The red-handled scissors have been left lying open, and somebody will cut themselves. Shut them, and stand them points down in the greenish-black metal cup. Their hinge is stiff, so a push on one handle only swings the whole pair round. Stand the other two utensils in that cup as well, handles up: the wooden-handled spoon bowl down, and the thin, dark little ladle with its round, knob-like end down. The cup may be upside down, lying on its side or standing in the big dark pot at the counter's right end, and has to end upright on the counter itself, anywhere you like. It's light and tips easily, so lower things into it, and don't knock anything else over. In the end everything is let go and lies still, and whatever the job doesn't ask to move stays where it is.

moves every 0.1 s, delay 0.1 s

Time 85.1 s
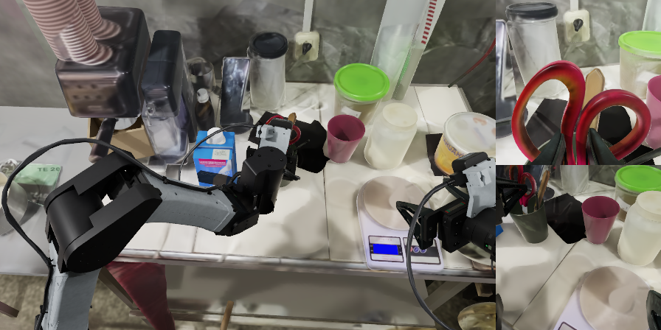C553 R567625332459543580589500545098 L511642382523514596597503476016

L500507500
L500503500
hold
hold
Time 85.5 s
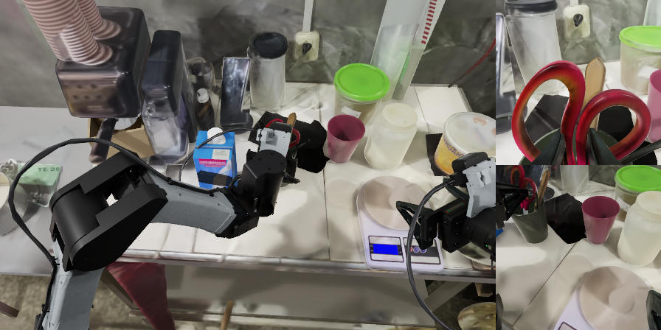C553 R567625332459543580589500545098 L511645381523515596597503476016

hold
L500502500
L500504500
L500504500500500500514
L500504500500500501514
L500502500500500500511
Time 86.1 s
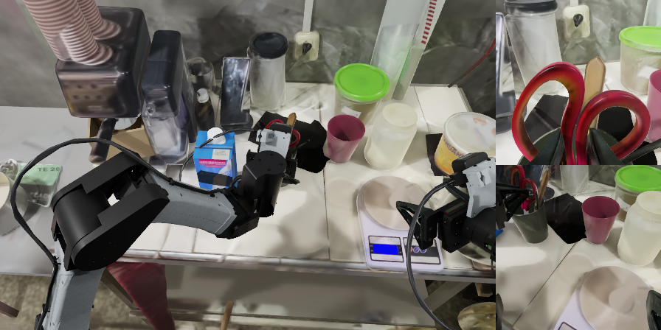C553 R567625332459543580589500545098 L511645382523514596597503476023

L499502500
L499503500
L500503500
L498500492
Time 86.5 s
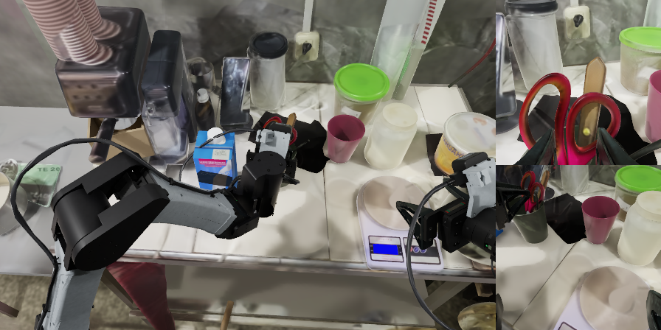C553 R567625332459543580589500545098 L511645381523514596597503476029

L496497484
L494488472
L494472466
L495464473503499496500
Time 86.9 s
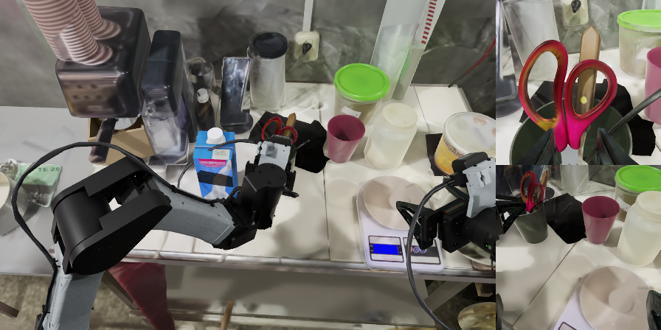C553 R567625332459543580589500545098 L510649375524518596597506475029

L495459473503498495515
L493462471502498496515
L493463468502498497507
L494463470502498495522
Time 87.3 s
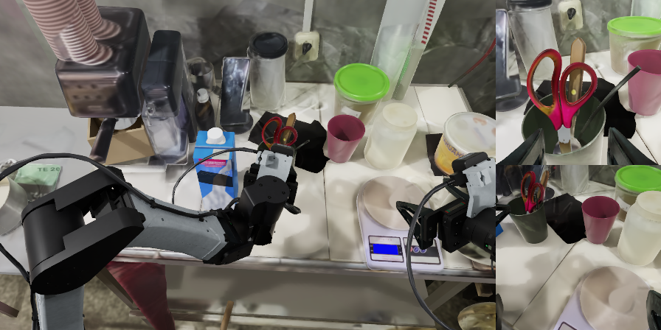C553 R567625332459543580589500545098 L510644366524517595596507474043

L494467475502497495522
L493473482502497496510
L493476486502498496521
L493478488501498497521
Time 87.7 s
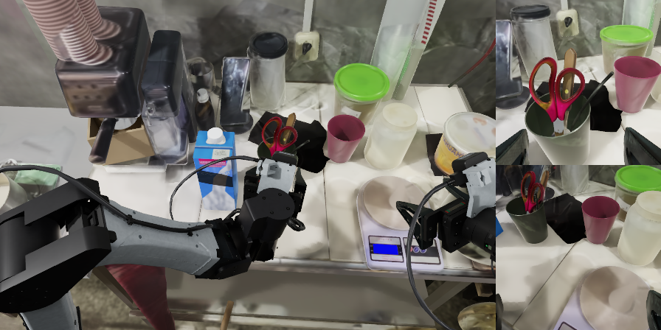C553 R567625332459543580589500545098 L511637356525516596596506474070

L494478488501498497510
L495477489502498496500
L495479493502499496500
L495481494501499497512
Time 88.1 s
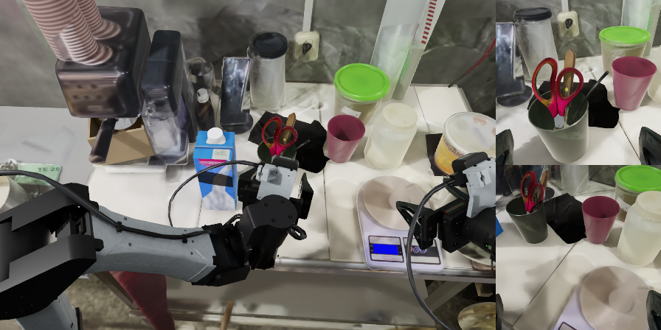C553 R567625332459543580589500545098 L510635352524516596597506475085

L495481493501499497512
L496480491501499496506
L496480492501499496500
L495482495501499496500
